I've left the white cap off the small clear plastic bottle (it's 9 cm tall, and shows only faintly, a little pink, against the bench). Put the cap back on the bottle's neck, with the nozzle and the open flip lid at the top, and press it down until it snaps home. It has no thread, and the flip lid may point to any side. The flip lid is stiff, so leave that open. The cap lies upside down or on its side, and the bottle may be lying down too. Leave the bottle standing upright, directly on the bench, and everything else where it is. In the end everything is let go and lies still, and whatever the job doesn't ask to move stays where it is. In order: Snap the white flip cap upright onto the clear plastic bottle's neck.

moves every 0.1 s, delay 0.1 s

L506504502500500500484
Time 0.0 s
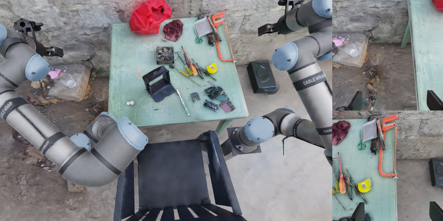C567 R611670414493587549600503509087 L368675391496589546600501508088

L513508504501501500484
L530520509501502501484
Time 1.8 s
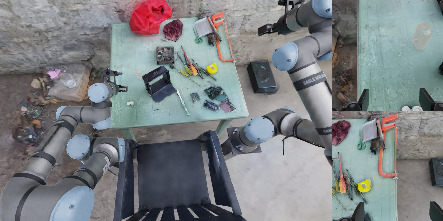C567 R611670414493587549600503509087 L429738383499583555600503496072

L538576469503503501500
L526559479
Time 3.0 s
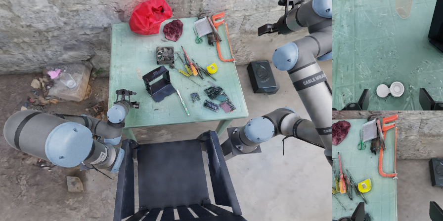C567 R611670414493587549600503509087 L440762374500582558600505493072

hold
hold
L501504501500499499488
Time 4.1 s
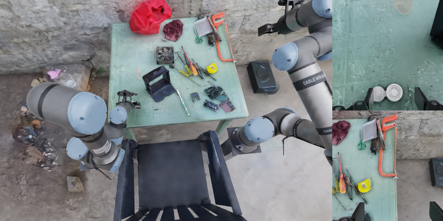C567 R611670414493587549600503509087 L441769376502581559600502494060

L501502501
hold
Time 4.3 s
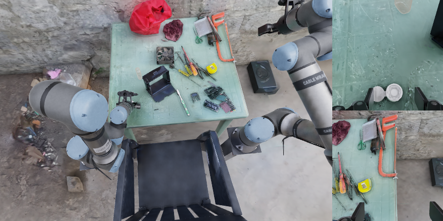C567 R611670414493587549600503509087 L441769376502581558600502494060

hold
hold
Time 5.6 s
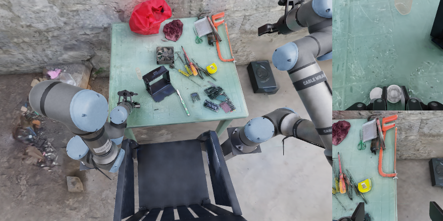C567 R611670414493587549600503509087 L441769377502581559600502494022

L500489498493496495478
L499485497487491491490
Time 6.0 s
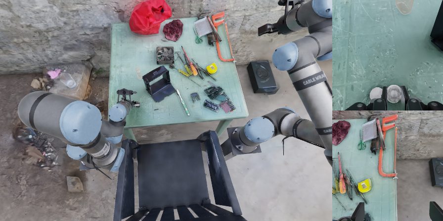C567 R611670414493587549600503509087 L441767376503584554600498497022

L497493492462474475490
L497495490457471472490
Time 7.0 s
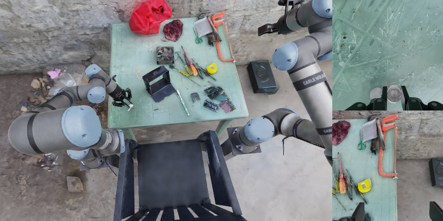C567 R611670414493587549600503509087 L440765371546587480570479568022

L498501496460473474490
L498505497466477477490
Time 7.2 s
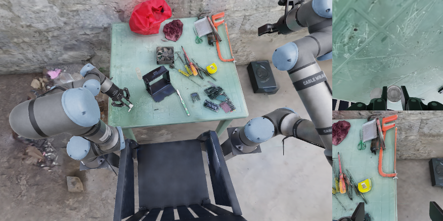C567 R611670414493587549600503509087 L440765370559576471558486580022

L499508498476483484490
L499510499484489489490
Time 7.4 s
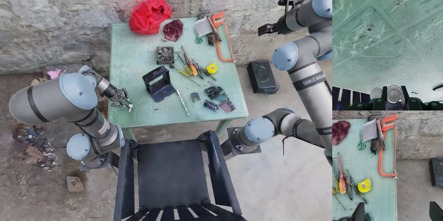C567 R611670414493587549600503509087 L439766369570563466547495588022

L500508500491494494490
L500506501495497497490
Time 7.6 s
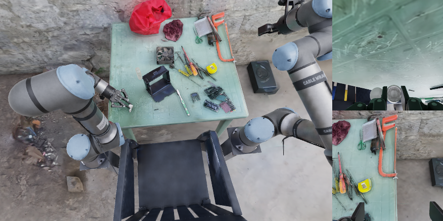C567 R611670414493587549600503509087 L439767369573559466543498590022

L500504501497498499490
L500502501
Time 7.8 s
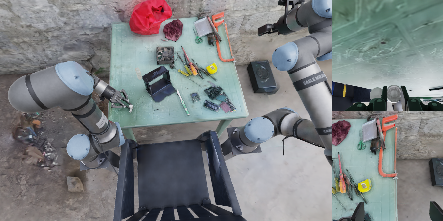C567 R611670414493587549600503509087 L439767369575557465542500591022

hold
hold
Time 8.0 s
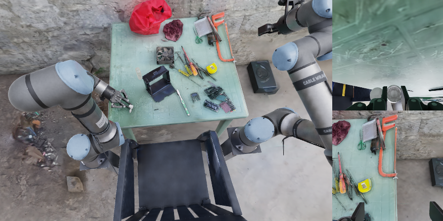C567 R611670414493587549600503509087 L439768369575556465542501591022

hold
hold
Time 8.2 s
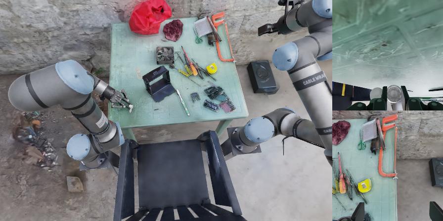C567 R611670414493587549600503509087 L439768369575556465541501591022

hold
L500501500
L500502500
L500503500501501499490
L500503499
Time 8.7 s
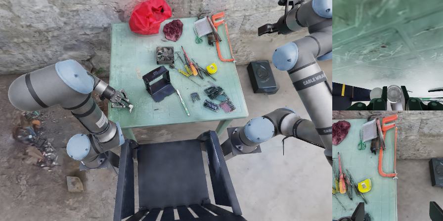C567 R611670414493587549600503509087 L439768369575556465541501591022

L500503499
L500503499
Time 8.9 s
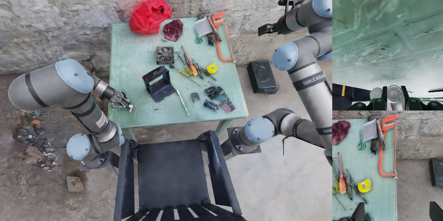C567 R611670414493587549600503509087 L439768369575556465541501591022

L500504499
L501504499
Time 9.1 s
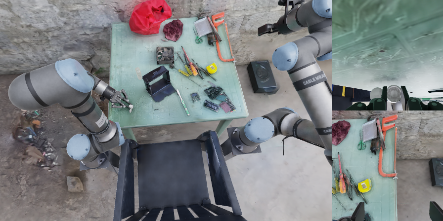C567 R611670414493587549600503509087 L439769370575556465542500591022

L501504499
L501503498
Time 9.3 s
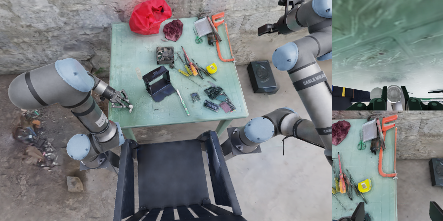C567 R611670414493587549600503509087 L439769370575556465542500591022

L501503498
L501503498
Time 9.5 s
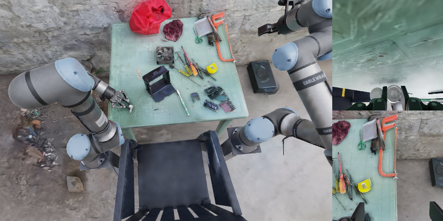C567 R611670414493587549600503509087 L439770370575556465542500591022

L501503498
L501502498
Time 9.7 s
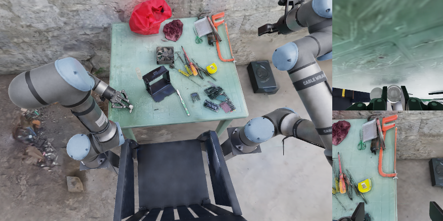C567 R611670414493587549600503509087 L439770370575556465542500591022

L501501498
hold
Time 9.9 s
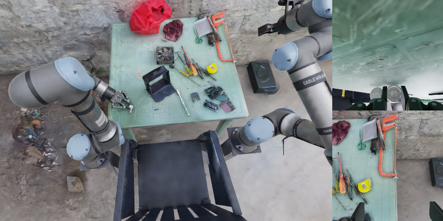C567 R611670414493587549600503509087 L439770370575556465542500591022

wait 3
L500501500
L500502500
L500503500
L500504500
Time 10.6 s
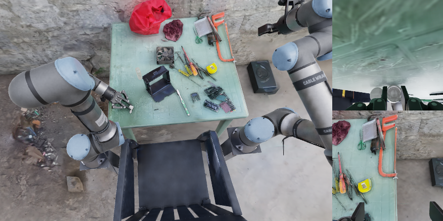C567 R611670414493587549600503509087 L439771369575556465542500591022

L500504500
L500504500
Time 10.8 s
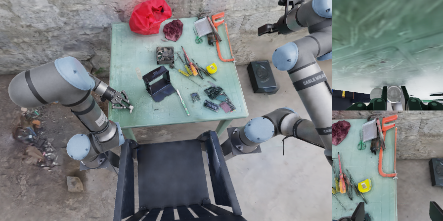C567 R611670414493587549600503509087 L439771369575556465542500591022

L500500500
hold
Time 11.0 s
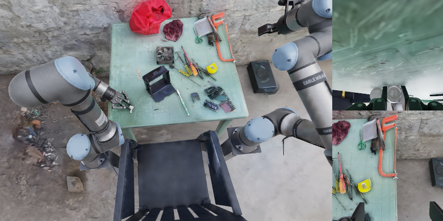C567 R611670414493587549600503509087 L439771369575556465542500591022

hold
L499498500
L499497500
L499498501
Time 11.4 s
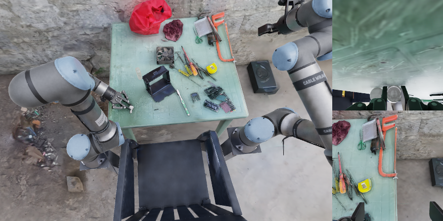C567 R611670414493587549600503509087 L439771369576556465542500591022

L499498501
hold
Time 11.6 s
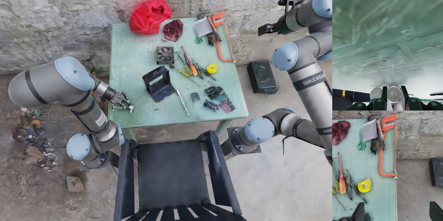C567 R611670414493587549600503509087 L439771369575556465542500591022

hold
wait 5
L500500500500500500540
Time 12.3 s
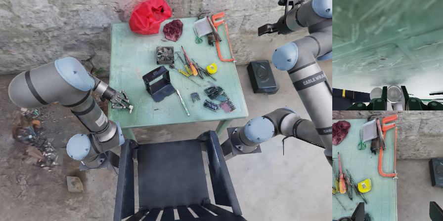C567 R611670414493587549600503509087 L439770369575556465542500591022

L500500500500500500540
L501500500500500500540
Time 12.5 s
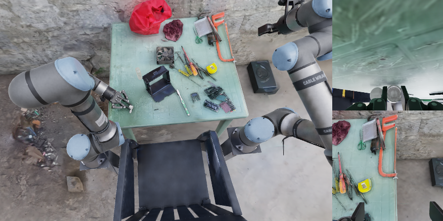C567 R611670414493587549600503509087 L439770369575556465542500591022

L501500500500500500540
L498497501500500500540
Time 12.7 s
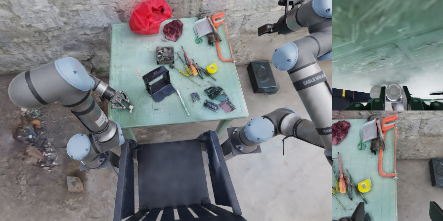C567 R611670414493587549600503509087 L439770369575556465542500591035

L494494502500500501529
L492489503503500507513
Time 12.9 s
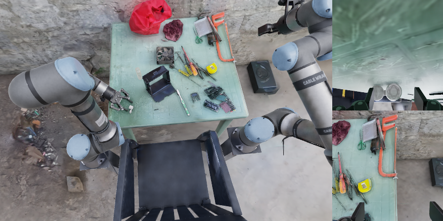C567 R611670414493587549600503509087 L439770369575556465542500591060

L489485503505500513510
L493485500511500527508
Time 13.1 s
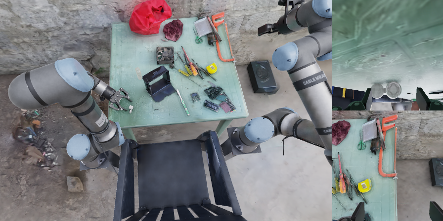C567 R611670414493587549600503509087 L438769370574557466542500591067

L498486497516500539500
L503488494520500548500
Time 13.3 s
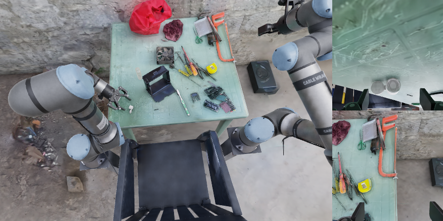C567 R611670414493587549600503509087 L437767370569565468542501591072

L506490493523499554500
L508490492526499558500
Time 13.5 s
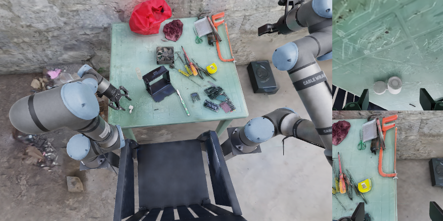C567 R611670414493587549600503509087 L437766369549583475543502590072

L510489492528499561500
L511487492529499562500
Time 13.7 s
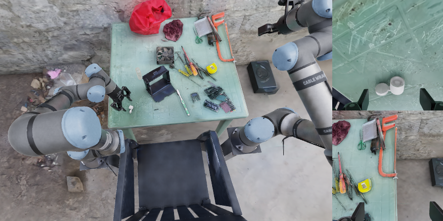C567 R611670414493587549600503509087 L438765368533593482543503590072

L512485493530499563500
L512484494529499560500
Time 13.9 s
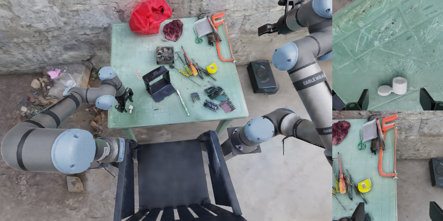C567 R611670414493587549600503509087 L439765366507599492542504591072

L513484496528500556500
L512486497524501545500
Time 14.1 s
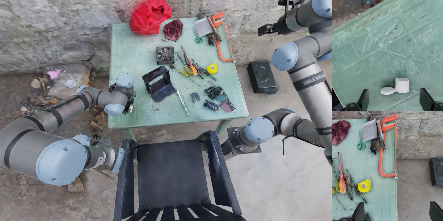C567 R611670414493587549600503509087 L440763365481598504541504591072

L510489498519501536500
L508492499513502524500
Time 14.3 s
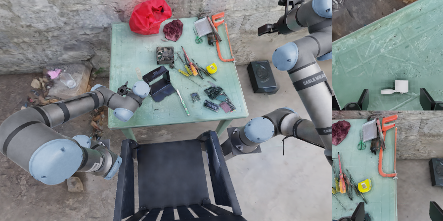C567 R611670414493587549600503509087 L441761365462591515540502592072

L505495500508501515500
L503497500504501508500
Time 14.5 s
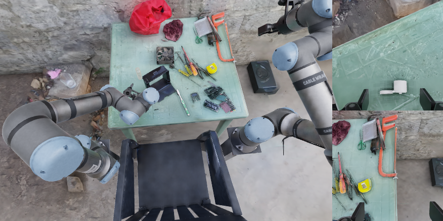C567 R611670414493587549600503509087 L442760364452585521540501591072

L502499500502500504500
hold
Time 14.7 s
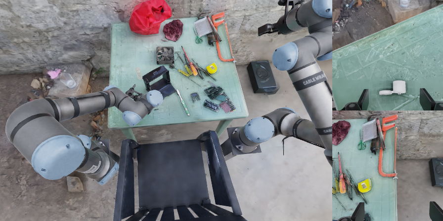C567 R611670414493587549600503509087 L442760364448582523541500591072

hold
hold
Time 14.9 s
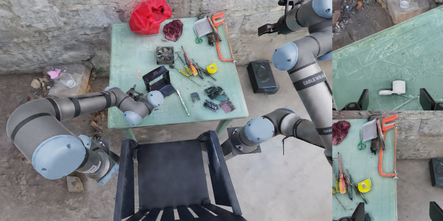C567 R611670414493587549600503509087 L442760364448582523541500591072

hold
hold
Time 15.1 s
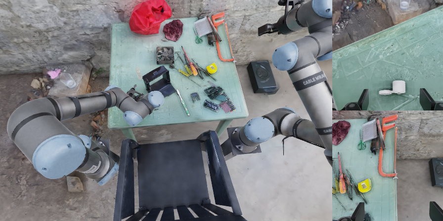C567 R611670414493587549600503509087 L442760364447582523541500591072

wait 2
L498504500500501500500
L497509501500502499500
L494518502500503499500
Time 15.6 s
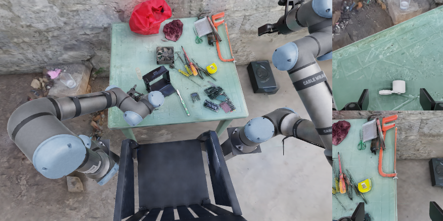C567 R611670414493587549600503509087 L443760364447582524541500591072

L490527502500504500500
L489530503500504500500
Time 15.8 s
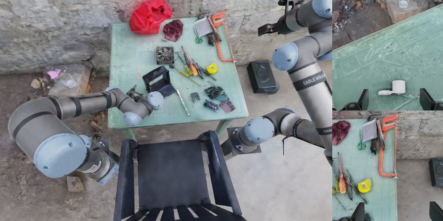C567 R611670414493587549600503509087 L442762365448582524542500591072

L488531503500503500500
L490524503
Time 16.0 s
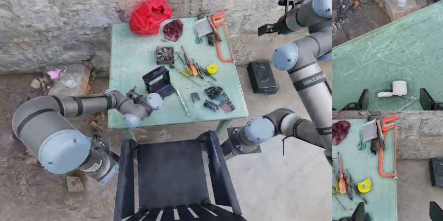C567 R611670414493587549600503509087 L441765365448582525543500590072

L492518502
L495511501
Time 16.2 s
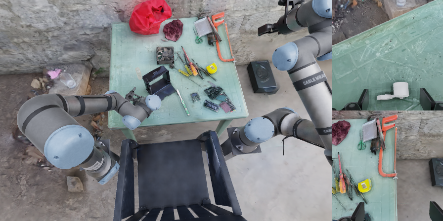C567 R611670414493587549600503509087 L440769366449582526544500590072

L496507501
L498504500
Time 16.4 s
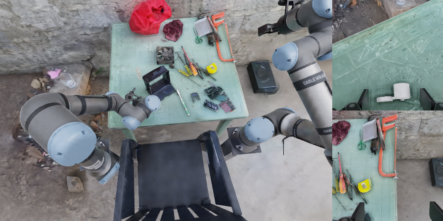C567 R611670414493587549600503509087 L439770366449582526545500589072

L498502500
hold
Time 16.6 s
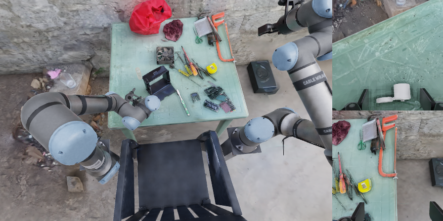C567 R611670414493587549600503509087 L439771366449582526545500589072

hold
hold
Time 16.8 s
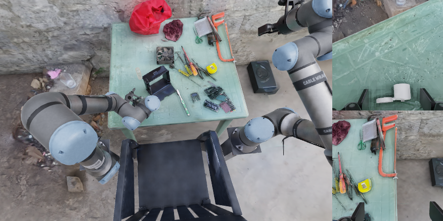C567 R611670414493587549600503509087 L439771366449582526545500589072

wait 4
L500500500500500500460
L501499500500500500460
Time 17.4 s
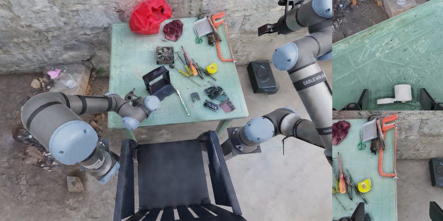C567 R611670414493587549600503509087 L439771366449582526545500589072

L501500500500500500460
hold
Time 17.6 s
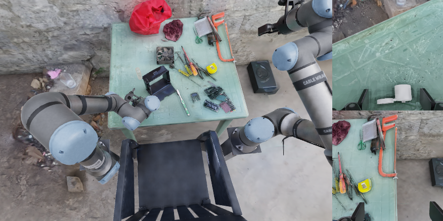C567 R611670414493587549600503509087 L439771366449582526545500589067

L500500500500500500460
L501499500500500500460
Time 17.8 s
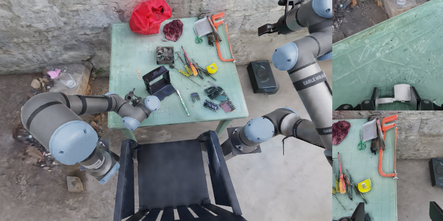C567 R611670414493587549600503509087 L438771366449582526545500590046

L501495501499500499460
L501491502499500498460
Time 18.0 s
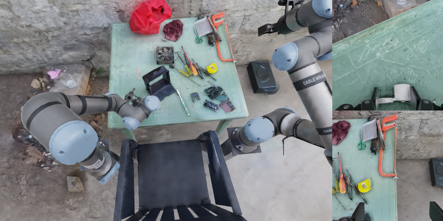C567 R611670414493587549600503509087 L438771366449582526545500590046

L502482512497499491490
L504474521495498484490
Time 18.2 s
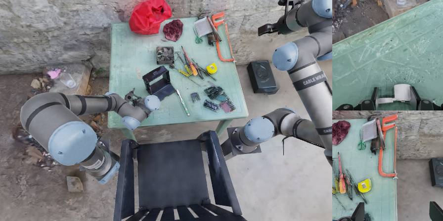C567 R611670414493587549600503509087 L439770366449582525545500590046

L506467538491496471490
L509462552488495461490
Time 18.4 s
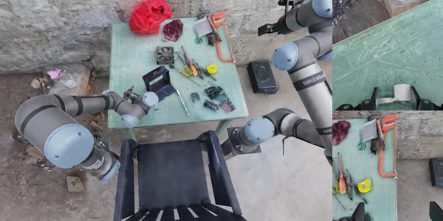C567 R611670414493587549600503509087 L439767368454586523544500590046

L511460565485494451490
L513457573484494445490
